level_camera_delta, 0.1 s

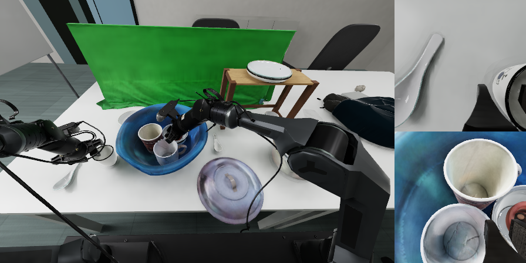R -100 398 358, -61 76 24, 41 5 91, 20. L -397 450 284, -11 94 33, 84 -9 53, 38. Camera 527, 2 73 68, 100 -3 0

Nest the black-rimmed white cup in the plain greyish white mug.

R522482503499503497518 L502504499500501500499
